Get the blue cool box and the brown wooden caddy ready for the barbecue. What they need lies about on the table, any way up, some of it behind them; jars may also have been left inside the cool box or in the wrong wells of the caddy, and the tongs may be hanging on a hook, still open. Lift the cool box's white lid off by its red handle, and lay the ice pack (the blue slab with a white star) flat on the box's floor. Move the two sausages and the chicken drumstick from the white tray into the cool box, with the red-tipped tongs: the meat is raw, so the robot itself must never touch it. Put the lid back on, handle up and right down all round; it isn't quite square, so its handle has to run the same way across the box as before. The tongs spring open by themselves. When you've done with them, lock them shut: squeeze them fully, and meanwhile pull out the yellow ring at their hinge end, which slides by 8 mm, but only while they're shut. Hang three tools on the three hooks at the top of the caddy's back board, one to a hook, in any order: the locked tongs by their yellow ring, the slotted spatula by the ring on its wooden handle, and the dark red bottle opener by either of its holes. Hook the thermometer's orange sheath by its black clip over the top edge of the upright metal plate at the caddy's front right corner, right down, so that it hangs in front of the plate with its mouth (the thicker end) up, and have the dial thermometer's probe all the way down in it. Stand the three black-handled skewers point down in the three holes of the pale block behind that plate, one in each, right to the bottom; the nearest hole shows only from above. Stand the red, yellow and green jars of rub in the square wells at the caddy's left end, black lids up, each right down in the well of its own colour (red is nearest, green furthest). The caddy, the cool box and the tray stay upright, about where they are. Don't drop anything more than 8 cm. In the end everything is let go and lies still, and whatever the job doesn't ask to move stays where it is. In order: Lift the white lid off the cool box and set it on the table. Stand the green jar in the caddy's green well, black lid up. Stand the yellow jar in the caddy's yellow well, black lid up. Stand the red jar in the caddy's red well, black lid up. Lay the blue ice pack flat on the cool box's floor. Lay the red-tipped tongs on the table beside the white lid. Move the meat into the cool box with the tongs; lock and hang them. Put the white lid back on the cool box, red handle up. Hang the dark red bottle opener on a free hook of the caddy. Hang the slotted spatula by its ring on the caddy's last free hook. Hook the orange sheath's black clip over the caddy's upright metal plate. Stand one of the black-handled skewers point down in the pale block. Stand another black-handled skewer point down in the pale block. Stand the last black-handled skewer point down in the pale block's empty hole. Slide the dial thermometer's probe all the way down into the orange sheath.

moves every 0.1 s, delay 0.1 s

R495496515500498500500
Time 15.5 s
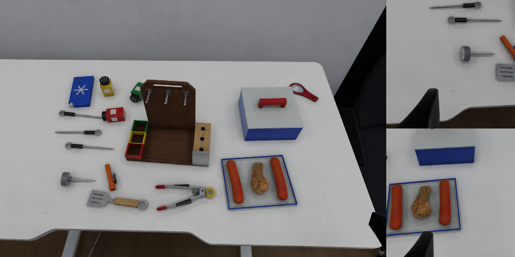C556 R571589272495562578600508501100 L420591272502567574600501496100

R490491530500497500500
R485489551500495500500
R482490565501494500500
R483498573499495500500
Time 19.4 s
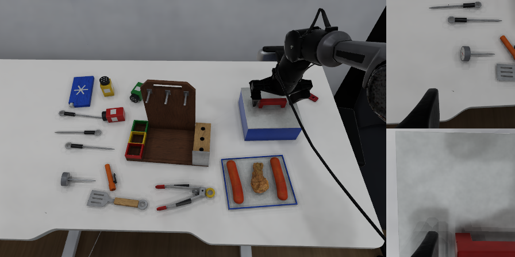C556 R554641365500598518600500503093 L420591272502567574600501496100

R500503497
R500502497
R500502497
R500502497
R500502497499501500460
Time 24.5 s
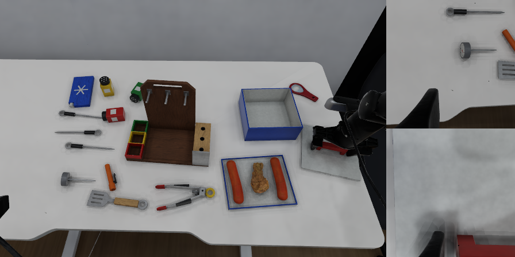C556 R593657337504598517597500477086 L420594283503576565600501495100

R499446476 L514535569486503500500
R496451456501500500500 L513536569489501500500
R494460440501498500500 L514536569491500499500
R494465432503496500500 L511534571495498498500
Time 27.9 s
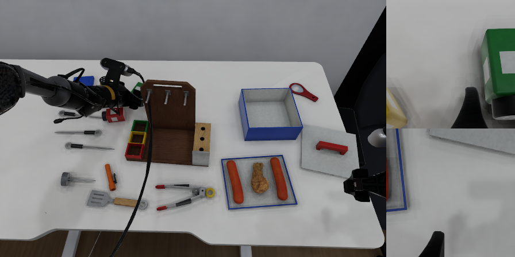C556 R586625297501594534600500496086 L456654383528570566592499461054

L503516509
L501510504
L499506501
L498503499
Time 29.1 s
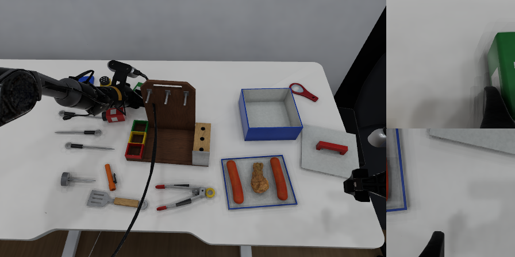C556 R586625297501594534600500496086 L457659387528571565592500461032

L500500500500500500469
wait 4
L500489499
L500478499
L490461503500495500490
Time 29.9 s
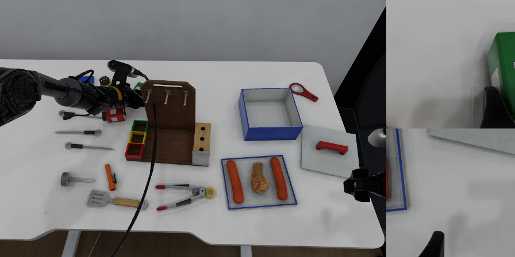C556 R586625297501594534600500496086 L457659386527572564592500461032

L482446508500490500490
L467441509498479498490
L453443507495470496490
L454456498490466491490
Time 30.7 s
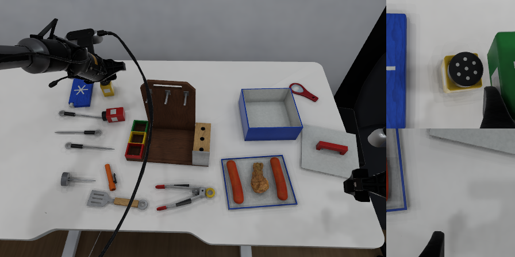C556 R586625297501594534600500496086 L439636384503584555598487514032

L495494474482471477490
L500494474482471477490
L503494474481471478490
L507493474481471478490
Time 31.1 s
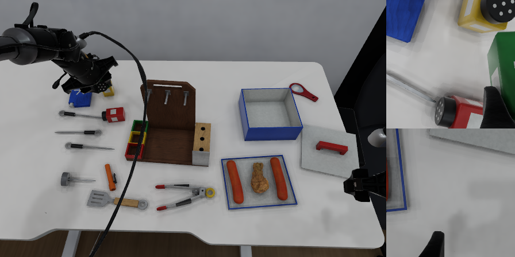C556 R586625297501594534600500496086 L438637374509593535583474548032

L509492474480471478490
L514491473479472478490
L517490473479473478490
L522489474478474477490
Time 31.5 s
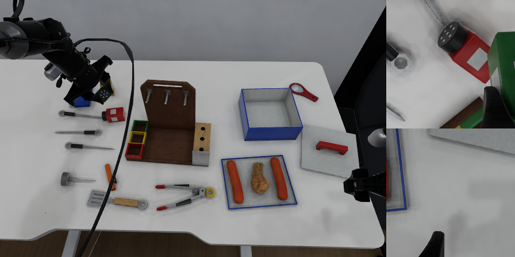C556 R586625297501594534600500496086 L442636364522596516557474578032

L526488475477476476490
L531491479477478474490
L535496480477480472490
L538508487479482470490
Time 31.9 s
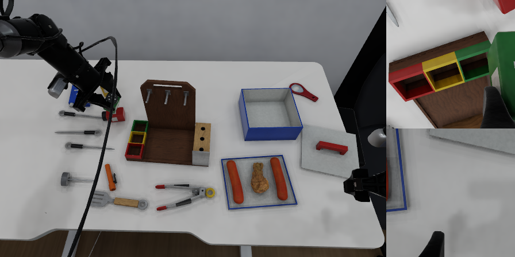C556 R586625297501594534600500496086 L451633356544590500529485595032

L539517492481483469490
L529525494487488478490
L518528495493494488490
L508519498497498495490
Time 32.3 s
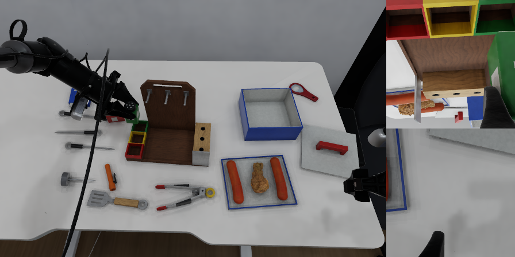C556 R586625297501594534600500496086 L462639353568573494510499600032

L502509500
L501503500
hold
hold
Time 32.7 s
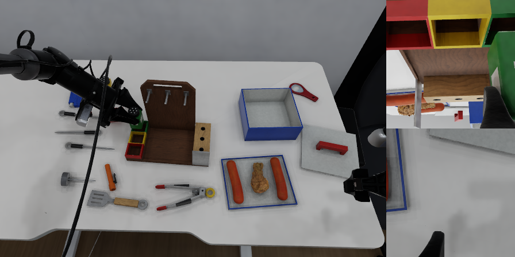C556 R586625297501594534600500496086 L464642353569572493509501600032

L501503501
L501506501
L500508500500499500490
L500509500
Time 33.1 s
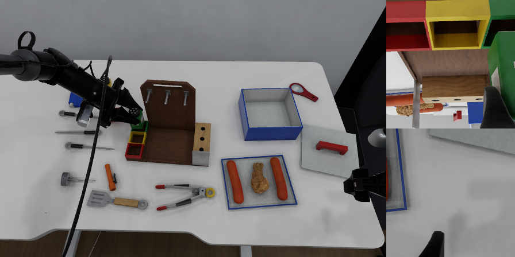C556 R586625297501594534600500496086 L464643353570571493509501600032

L501508500
L502507499
L503507499
L503507499
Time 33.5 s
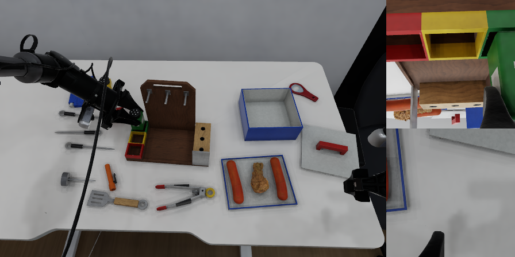C556 R586625297501594534600500496086 L464645353570571494508500600032

L503507498
L501505499
L501505499
L501505499
L500505499
L500504499
L500504499
L500504499
L500504499
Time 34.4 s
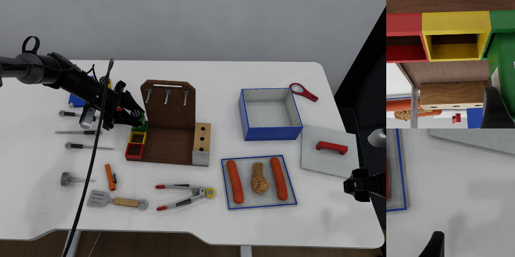C556 R586625297501594534600500496086 L465646353570571494508500600032

hold
L500494500
L500494501
L500495500
L500499501
L500504501
L500507501
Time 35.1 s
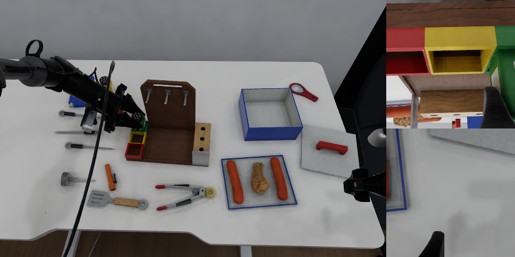C556 R586625297501594534600500496086 L465648353569572494508501600032

L499509501
L499508501
L498506502
L498504502500499500517
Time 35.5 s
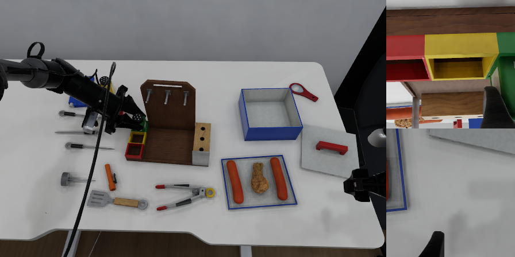C556 R586625297501594534600500496086 L465649353570571494509500600032

L498504502500499500517
L498504502500499500514
L498504502
L498504501
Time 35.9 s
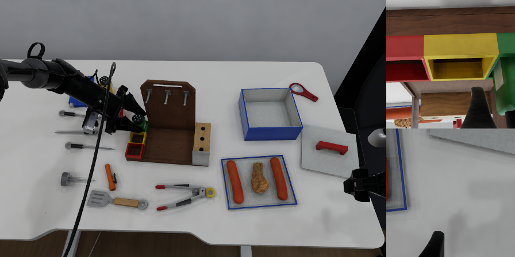C556 R586625297501594534600500496086 L465650353570571494508501600047

L498503501
L498501501
L499500501
hold
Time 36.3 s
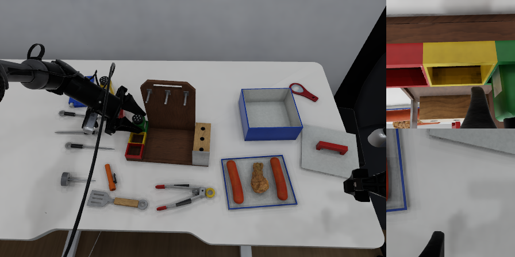C556 R586625297501594534600500496086 L465650353570571494508500600047

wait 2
L492492501
L483485501
L478471503507502502500
L477459505513504504500
L485460506522508508500
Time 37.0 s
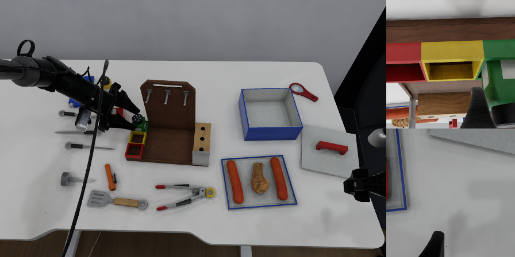C556 R586625297501594534600500496086 L460646355569572497507497600047

L494468505529512512500
L497475506532513515500
L497477506533513517500
L496479507533513518500
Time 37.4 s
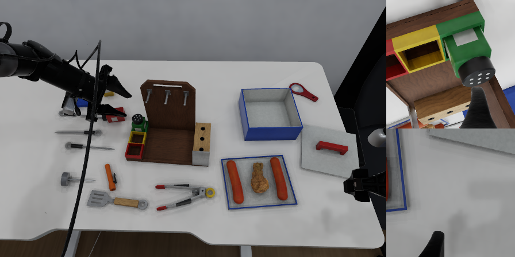C556 R586625297501594534600500496086 L456635357561578514519469593047

L495480508533513519500
L493483512532513521500
L492484515531513522500
L489488519530513524506
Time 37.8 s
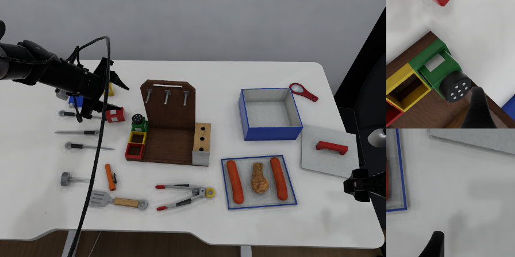C556 R586625297501594534600500496086 L454630360549580534541445572047

L488490520528512526506
L486495523526512528500
L485498524524511530500
L482503525521511532500
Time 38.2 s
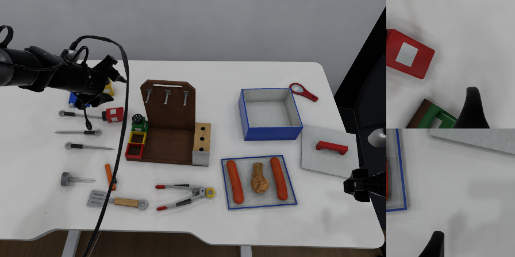C556 R586625297501594534600500496086 L450629368533578553566441546053

L480511524517510534500
L478517521512509536500
L477517521511509537500
L475516520508509539500
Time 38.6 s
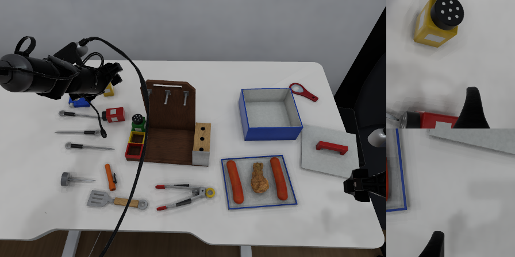C556 R586625297501594534600500496086 L443634375512575565588462528053

L474517518505508539500
L478517518502505528500
L484516518501502517500
L492508513501501507500
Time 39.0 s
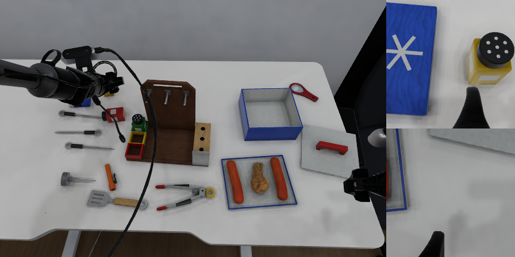C556 R586625297501594534600500496086 L435641381490572568598496518053

L496502508501500503500
L497497504
L498496504
L498496503
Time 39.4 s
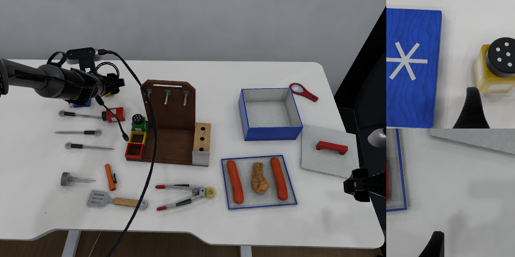C556 R586625297501594534600500496086 L434643383488572568598499518053

L498496503
L499497502
L499498501
hold
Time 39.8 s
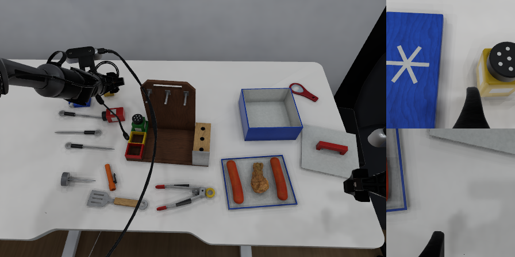C556 R586625297501594534600500496086 L434643383487571569598500518053

hold
hold
L498507509
L496516519501501500500
L495521522
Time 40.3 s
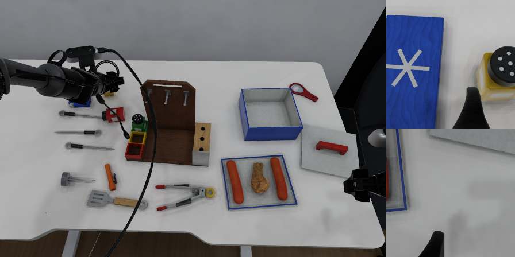C556 R586625297501594534600500496086 L433643385487571569598500519053

L496522519
L499518515
L502515512
L503510506
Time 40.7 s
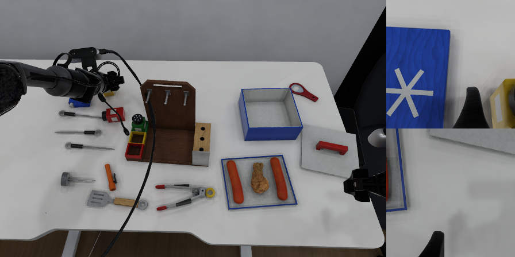C556 R586625297501594534600500496086 L431650392486570570598500519053

L503506502
L503504499
L504503499
L504503499
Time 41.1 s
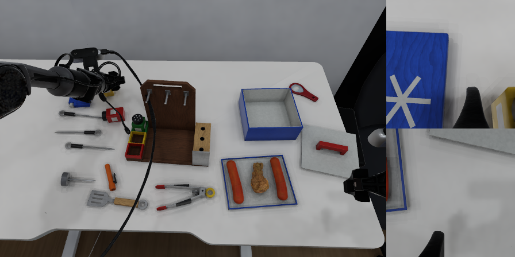C556 R586625297501594534600500496086 L431651393486570570598501518053

L504503499
L503503499499501499460
L502502499500500499460
L501501500500500499461
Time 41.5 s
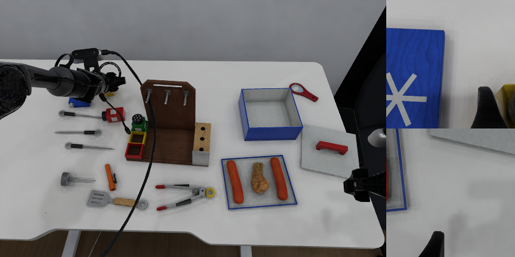C556 R586625297501594534600500496086 L432651393487570570598500518035

L500501500500500500469
L501501499500500500469
L500500500500500500469
L500501500
L500501499
L500500499
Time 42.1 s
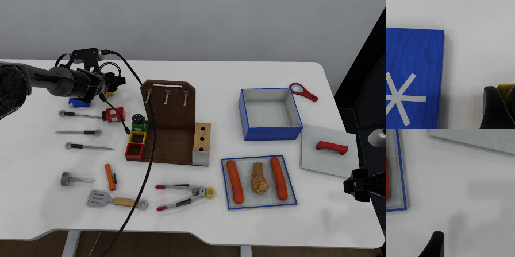C556 R586625297501594534600500496086 L432651393488570570598499518032

hold
L502489499
L504478500
L508460492500502502490
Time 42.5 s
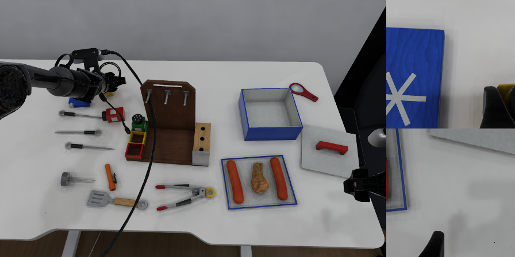C556 R586625297501594534600500496086 L432651393487571569598500518032

L512443486501503503490
L519439468501504506490
L523443452501505509490
L525456438501507510490
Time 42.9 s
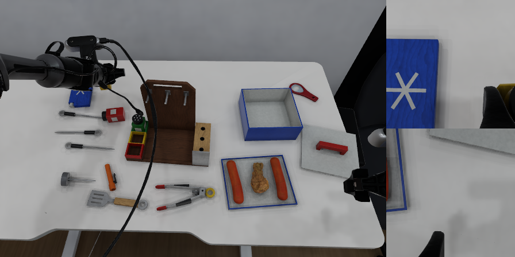C556 R586625297501594534600500496086 L436636386487571569599503515032

L527466433501509510490
L530481432501513508490
L534493433500516505490
L538505439500515500490
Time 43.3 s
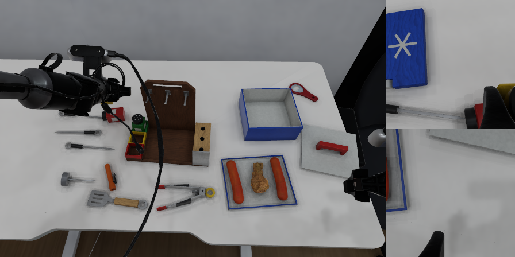C556 R586625297501594534600500496086 L445628363489571570599513502032

L541512445500513495490
L539517464502506490490
L536519481504500486490
L522521496504497490490
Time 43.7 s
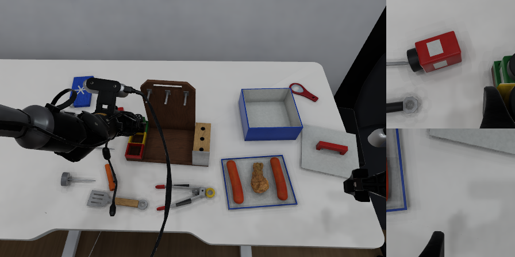C556 R586625297501594534600500496086 L458634345503573568599507488032

L509524502503497494490
L501515503503499499490
L499505503503499500490
L498498503503499500490
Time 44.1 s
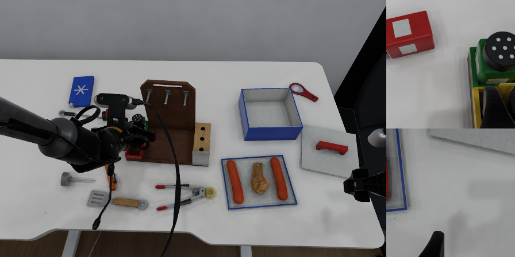C556 R586625297501594534600500496086 L462642344507572569600499491032

L497496503
L498496503
L497497502
L497497502
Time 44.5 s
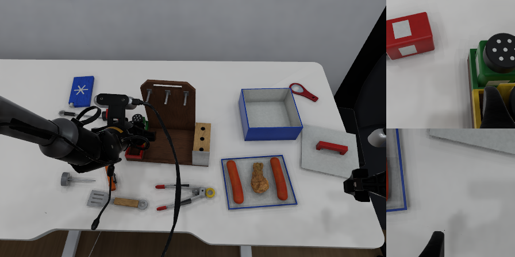C556 R586625297501594534600500496086 L462642344507572569600499491032

L498498501
hold
hold
hold
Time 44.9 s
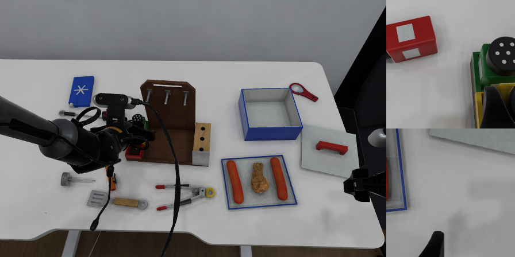C556 R586625297501594534600500496086 L461641345506571570600500491032

L500501501
L501503502
L501503503
L501504502
L501504503
L502505503
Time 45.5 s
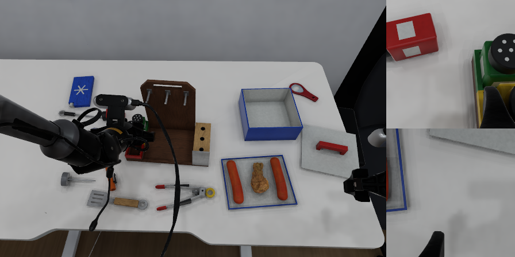C556 R586625297501594534600500496086 L461643344506571570600500491032

L502505504
L502505504
L502504505
L502506505
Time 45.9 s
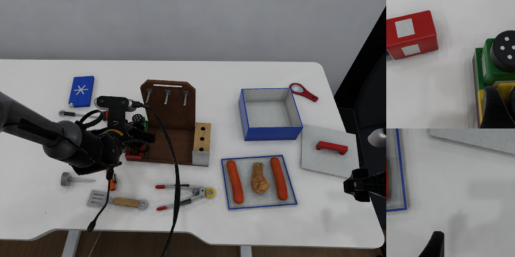C556 R586625297501594534600500496086 L461644345506571571600500491032

L502506503
L502505502
L501504501
L501503501
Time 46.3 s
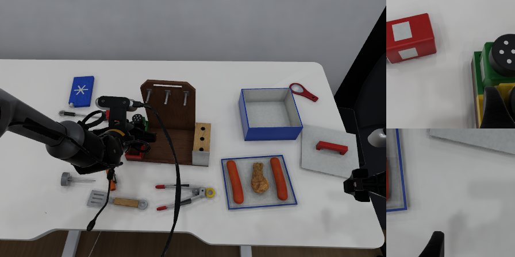C556 R586625297501594534600500496086 L462645346507570571600500491032

L500503501
L500503501
L500502501
hold
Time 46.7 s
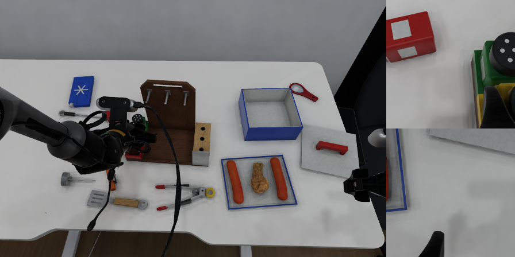C556 R586625297501594534600500496086 L462645346506570571600500491032

hold
hold
hold
hold
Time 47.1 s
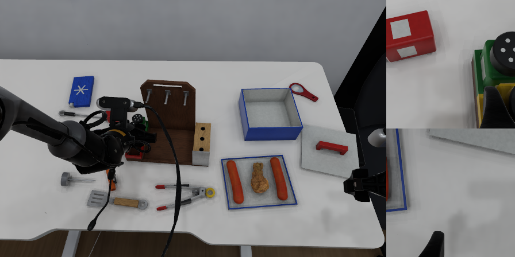C556 R586625297501594534600500496086 L462646346506571570600500491032

hold
L500505500
L501510500
L500511501
L500510501
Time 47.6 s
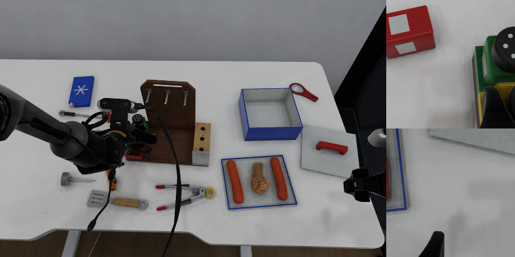C556 R586625297501594534600500496086 L462648346506571570600500491032

L500506501
L500502501
L500500501502500500517
L500499501502500500517
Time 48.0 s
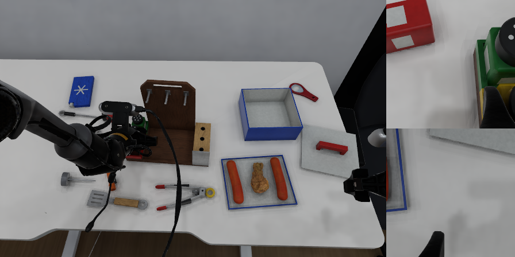C556 R586625297501594534600500496086 L462650346506571570600500491033

L500499501502500500514
hold
hold
hold
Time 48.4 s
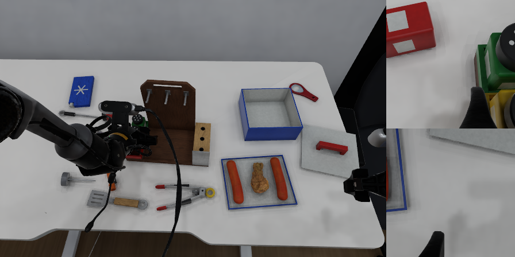C556 R586625297501594534600500496086 L462649347506570571600500492048

L500501498
L500501498
L500501498
L500501498
L500501498
hold
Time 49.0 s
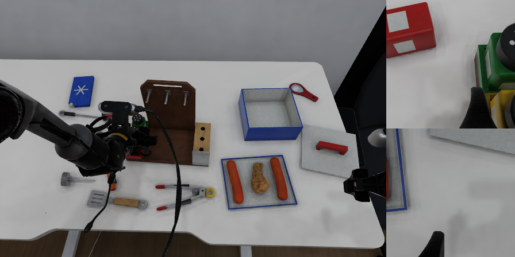C556 R586625297501594534600500496086 L461649346506570571600500492048

hold
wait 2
L501492492
L501485483
L499476481497496494500
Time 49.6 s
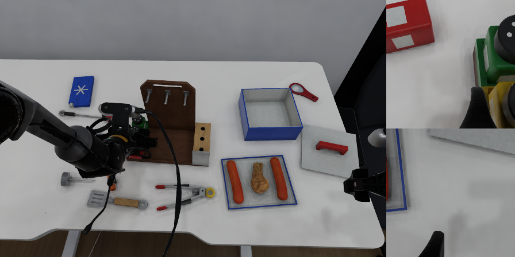C556 R586625297501594534600500496086 L462649344506571571600500491048

L497469484494492488500
L496477492488486480500
L496488497484482474500
L494493502481479471500
